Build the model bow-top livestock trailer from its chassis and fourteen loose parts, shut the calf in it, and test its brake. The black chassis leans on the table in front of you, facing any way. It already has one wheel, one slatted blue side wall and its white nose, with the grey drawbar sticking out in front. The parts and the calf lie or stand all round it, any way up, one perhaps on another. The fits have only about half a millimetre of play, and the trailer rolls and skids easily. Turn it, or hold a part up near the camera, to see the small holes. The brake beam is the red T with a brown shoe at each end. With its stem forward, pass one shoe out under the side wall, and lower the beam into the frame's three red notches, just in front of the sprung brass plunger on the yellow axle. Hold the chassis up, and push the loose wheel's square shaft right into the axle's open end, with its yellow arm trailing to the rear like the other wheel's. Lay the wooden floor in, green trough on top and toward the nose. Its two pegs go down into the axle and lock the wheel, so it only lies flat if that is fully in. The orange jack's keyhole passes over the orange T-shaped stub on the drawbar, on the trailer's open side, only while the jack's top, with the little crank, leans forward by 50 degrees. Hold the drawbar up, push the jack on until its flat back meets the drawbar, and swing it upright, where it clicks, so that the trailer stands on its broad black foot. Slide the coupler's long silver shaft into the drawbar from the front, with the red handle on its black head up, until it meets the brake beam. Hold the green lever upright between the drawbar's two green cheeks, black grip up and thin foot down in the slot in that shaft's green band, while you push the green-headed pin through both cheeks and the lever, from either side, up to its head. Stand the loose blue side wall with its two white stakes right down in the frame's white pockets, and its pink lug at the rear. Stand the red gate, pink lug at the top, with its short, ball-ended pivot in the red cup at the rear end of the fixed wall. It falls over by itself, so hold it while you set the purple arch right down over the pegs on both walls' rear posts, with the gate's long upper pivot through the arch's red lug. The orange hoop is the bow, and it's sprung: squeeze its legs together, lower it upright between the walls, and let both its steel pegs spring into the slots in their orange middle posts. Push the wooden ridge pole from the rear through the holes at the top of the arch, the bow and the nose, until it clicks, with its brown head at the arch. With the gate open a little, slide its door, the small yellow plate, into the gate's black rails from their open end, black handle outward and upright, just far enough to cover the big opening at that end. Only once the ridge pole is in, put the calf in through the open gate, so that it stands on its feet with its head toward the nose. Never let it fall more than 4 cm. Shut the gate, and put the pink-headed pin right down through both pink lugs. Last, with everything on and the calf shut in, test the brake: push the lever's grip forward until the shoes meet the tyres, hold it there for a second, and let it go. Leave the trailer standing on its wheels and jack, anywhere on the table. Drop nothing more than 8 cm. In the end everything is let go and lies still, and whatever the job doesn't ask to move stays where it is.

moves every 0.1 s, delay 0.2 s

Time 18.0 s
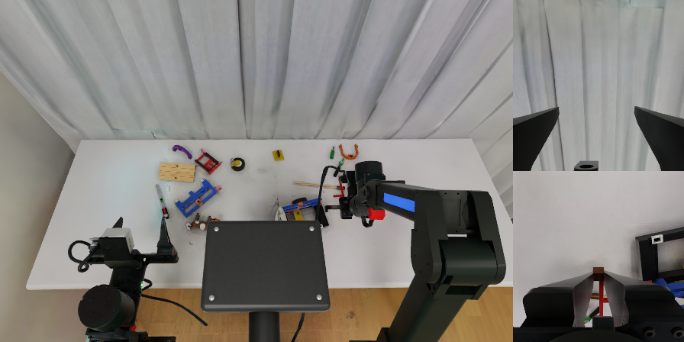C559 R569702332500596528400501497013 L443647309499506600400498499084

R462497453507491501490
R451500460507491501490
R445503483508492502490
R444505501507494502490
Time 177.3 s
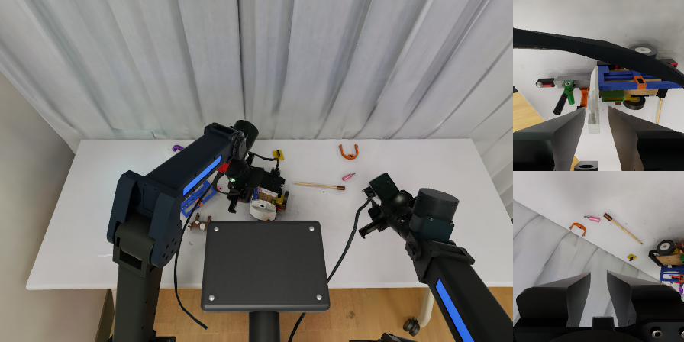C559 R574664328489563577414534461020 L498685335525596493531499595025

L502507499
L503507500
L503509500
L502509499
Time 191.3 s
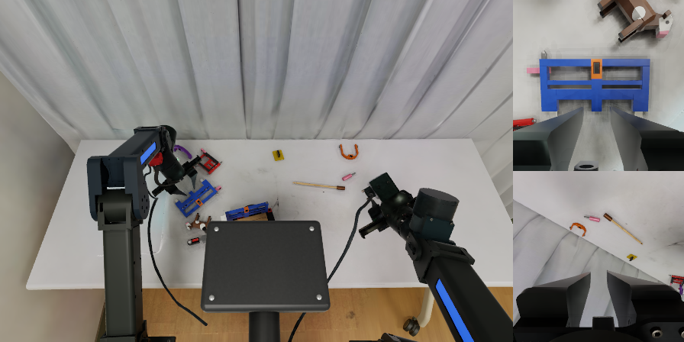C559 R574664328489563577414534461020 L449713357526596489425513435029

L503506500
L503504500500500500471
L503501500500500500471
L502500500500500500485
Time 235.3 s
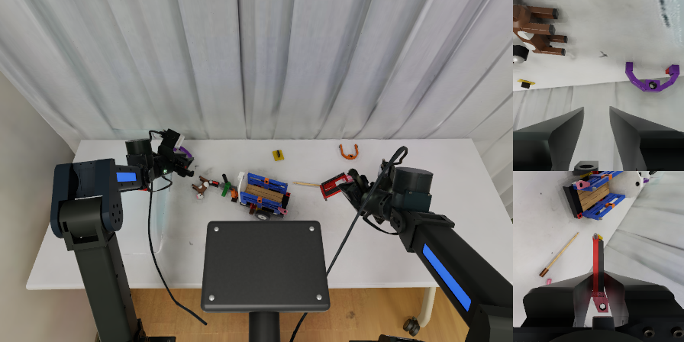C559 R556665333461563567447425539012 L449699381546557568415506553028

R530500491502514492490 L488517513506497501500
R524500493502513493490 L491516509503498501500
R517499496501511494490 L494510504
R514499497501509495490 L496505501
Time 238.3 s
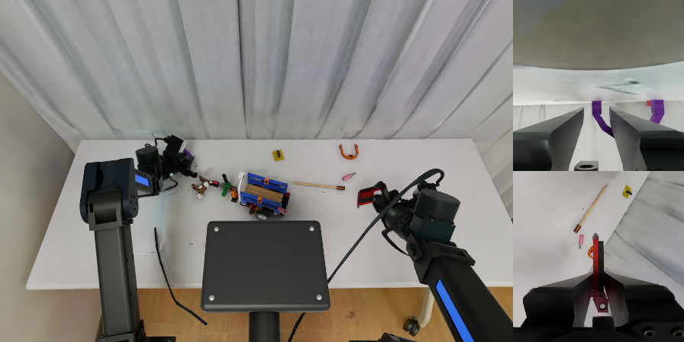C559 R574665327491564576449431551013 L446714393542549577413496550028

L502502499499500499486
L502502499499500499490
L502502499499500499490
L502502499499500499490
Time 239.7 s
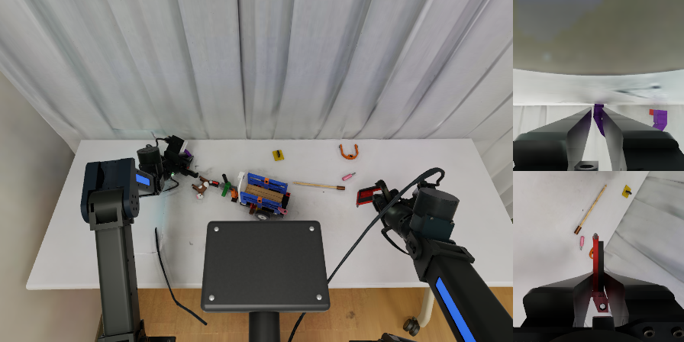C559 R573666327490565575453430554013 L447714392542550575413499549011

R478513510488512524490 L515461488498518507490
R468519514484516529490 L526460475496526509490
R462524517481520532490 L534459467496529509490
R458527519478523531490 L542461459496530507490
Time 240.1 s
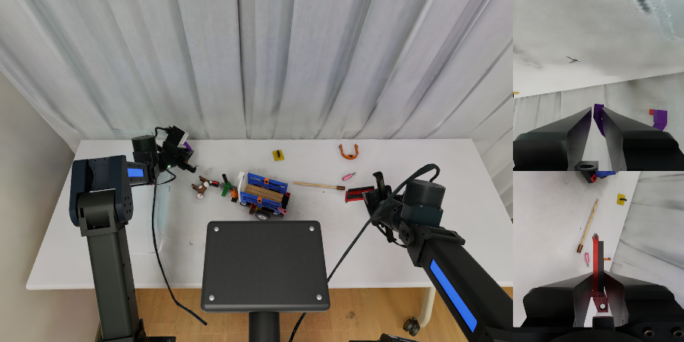C559 R567670330482571568478430568012 L450702389550555567421497561011

R457527520476524530490 L544463456497530505490
R458527519475525528490 L545466454498529503490
R460527517473527527490 L545467453498528502490
R467522511474525522490 L547469453499528500490
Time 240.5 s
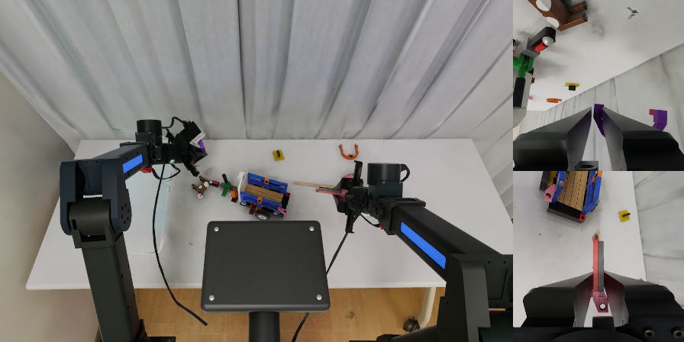C559 R550679338470580553520451585012 L466688375565562543448496585011

R474518507476522518490 L548470452500527499490
R484514502480518514490 L548474451500527497490
R488511499483515511490 L548476450500527495490
R492511496487510507490 L545481452500527493490
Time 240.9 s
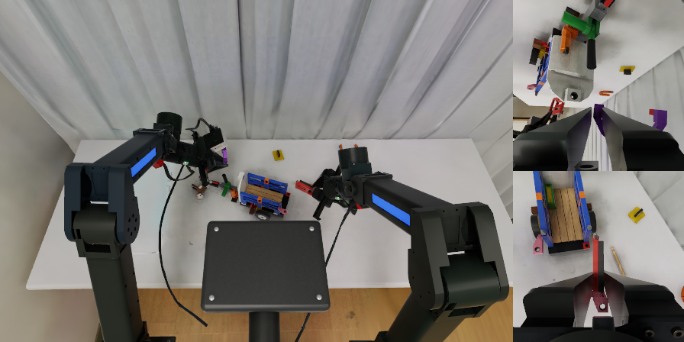C559 R538686344463585539552484584012 L484679358575564517480498598011

R493513496491505504490 L543485455500527491490
R495515495494502502490 L535491464500523490490
R496513496496501501490 L527499469499520491490
R497508496 L517504478499515492490
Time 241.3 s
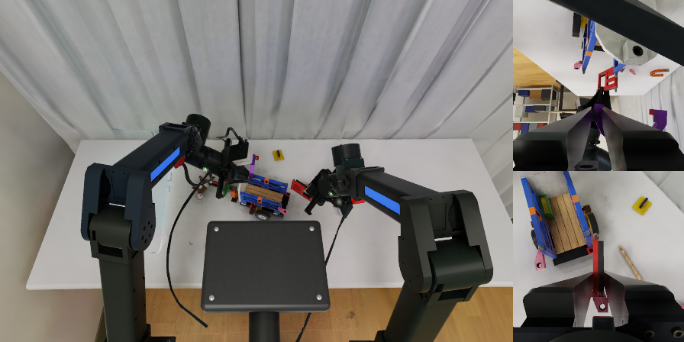C559 R536689345461586533561497579012 L501673342581558490513498599011

R498506495 L512505484499513492490
R499505495497501501490 L506501492500507495490
R498504496497501501490 L503497495500503497490
R498504495497500501490 L501493498
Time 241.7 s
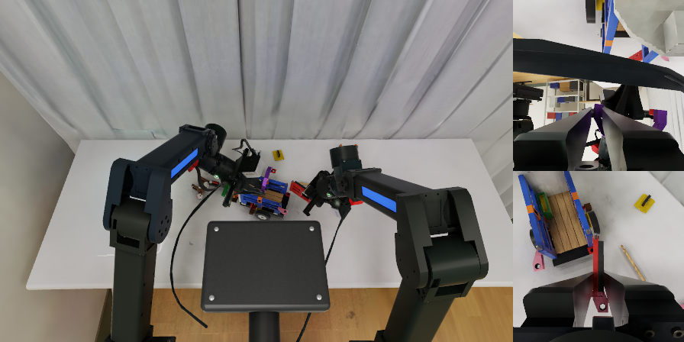C559 R535690345461586533562498579012 L508676335582552475531497595011

R499505495497500501490 L501493499
R499504496 L501493499
R499502497 L501493498
R499501498 L500495499
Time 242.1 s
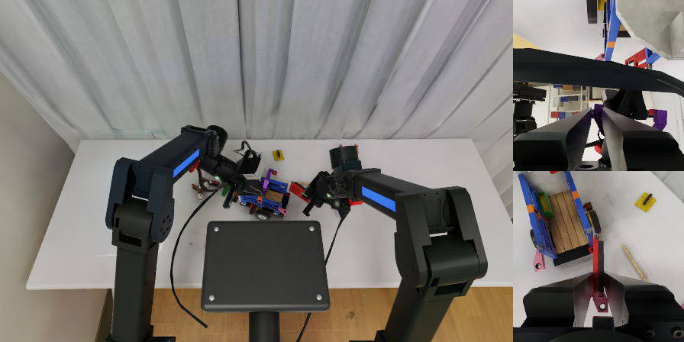C559 R535691345461586532562499579012 L508677334582551474533497594011

L500496499
L500497500
hold
hold
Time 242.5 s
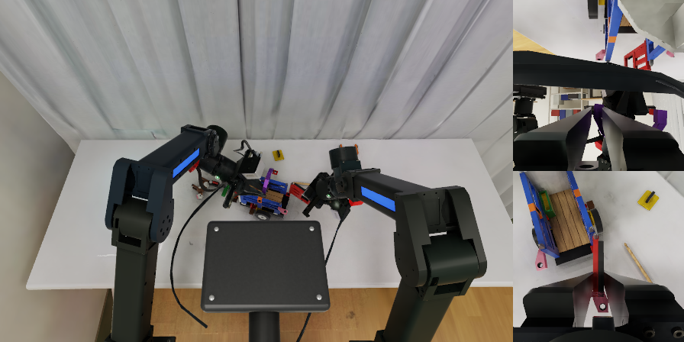C559 R535691344460587531562500578013 L508675334582550473533497594011

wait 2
R500501500
R499502501
R498503501
R498503502
R499503503
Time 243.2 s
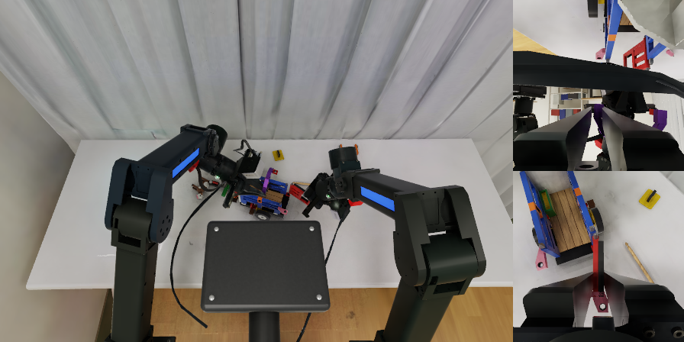C559 R534692344460587530562501578013 L508675334583550473533496594011

R500503502
R500503502
R500503502
R500503502
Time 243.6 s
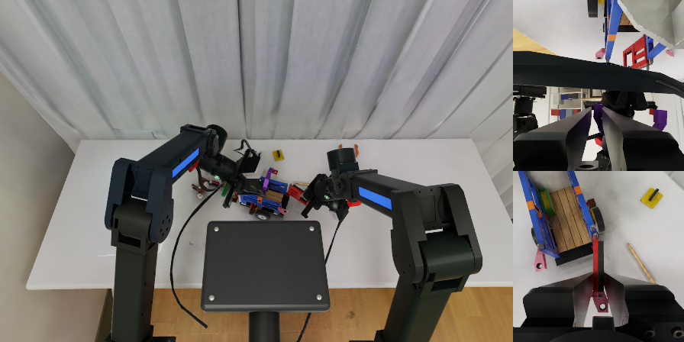C559 R534693344460587530562501579013 L508675334583550473533496594011

R500503502
R500502501
hold
hold
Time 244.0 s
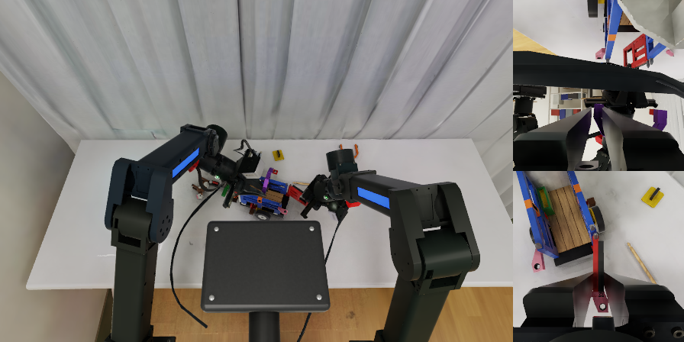C559 R534695344460587530562501579013 L508675334583550473533496594011

hold
R501501501499501499490
R501501501
hold
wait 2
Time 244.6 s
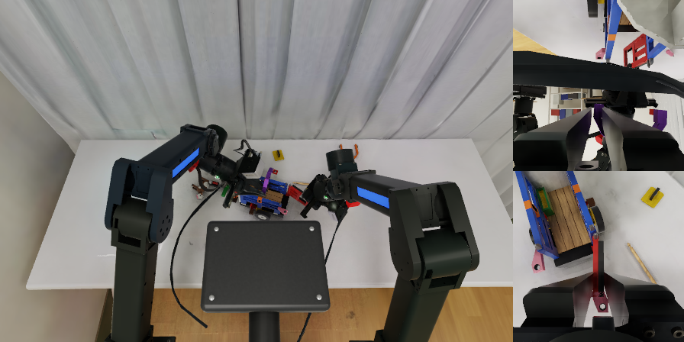C559 R534695344460587530562502578013 L508675334583550473533496594011

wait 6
L505504500498500500490
L511507500497500500490
L519512499495500500490
L523517498494500501490
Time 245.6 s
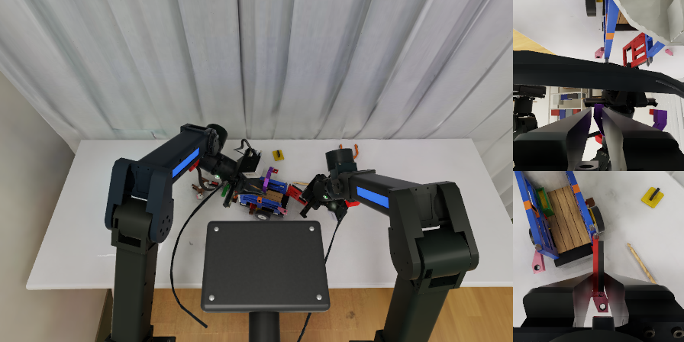C559 R533695345460587530562502578013 L509675334583549473533496594011

L525517499493499501490
L526517500493499501490
L517518500495499501490
L507520500497499501490
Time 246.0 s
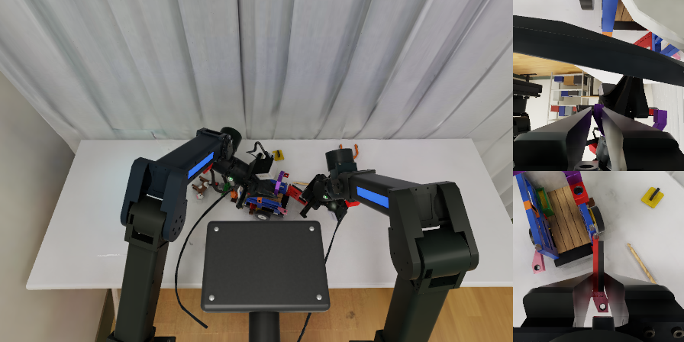C559 R533695345460587530562502578013 L517679334583548470533502594011

L501518501
L500516501
L500510501
L500506500
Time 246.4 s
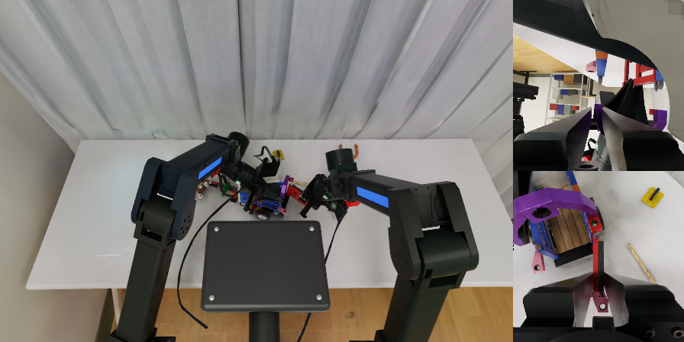C559 R533695345460587530562502578013 L520685334582547469532505595011

L500505500
L500505500
L500504500
L500504500
L500504500
L500503500
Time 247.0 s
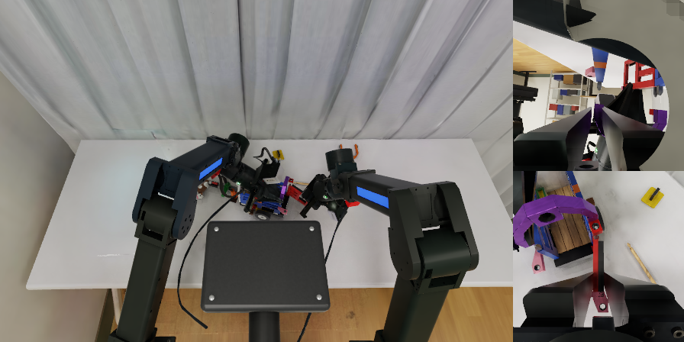C559 R533695345460587530562502578013 L520686334583547469532505595011

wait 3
L500502500
L500503500
L499504500
L499505500
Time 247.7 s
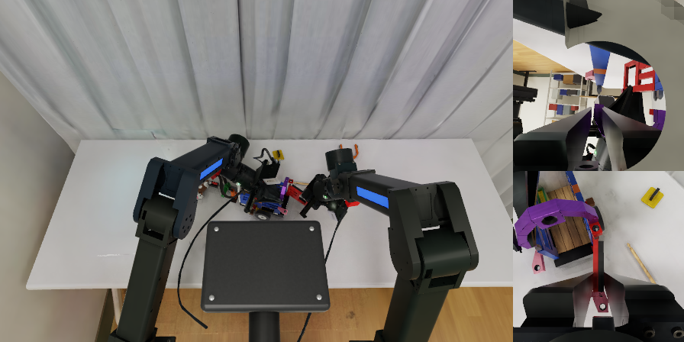C559 R533695345460587530562501578013 L520687334582547469532506595011

L500503500
hold
L500501501
L500503501
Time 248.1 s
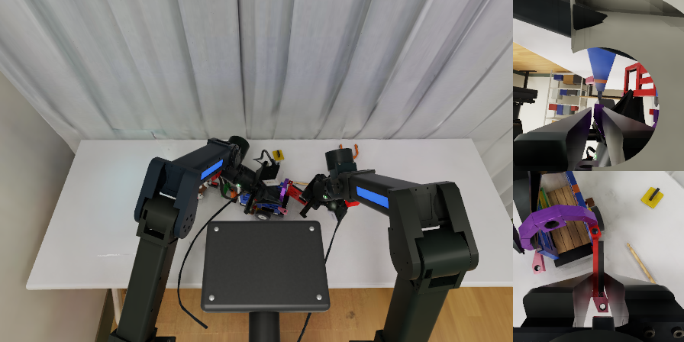C559 R533695345460587530562501578013 L520688334582547469532506595011

L500504501
L500504500
L500504500
L500504501
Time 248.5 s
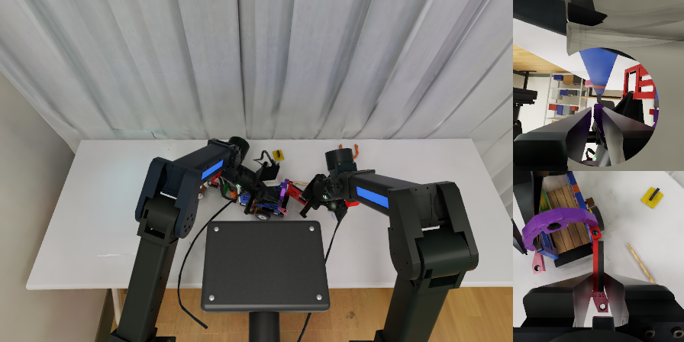C559 R533695345460587530562501578013 L520690334582547469532506595011

L500504500
L500504500
L500504500
L500504500
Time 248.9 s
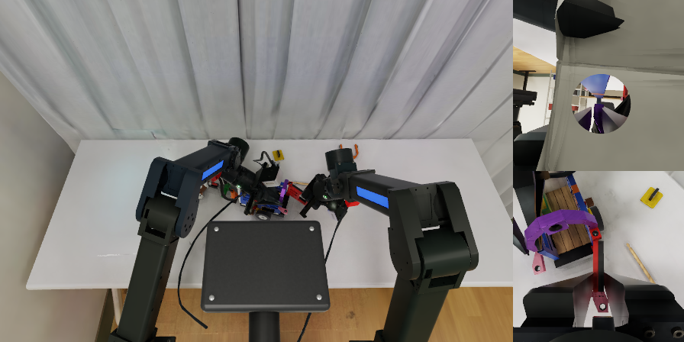C559 R533695345461587530562501578013 L520690334583547469532506595011

L500504500
L499504500
L499504500
L500504500
L499504500
L499503500
L499503500
L499503500
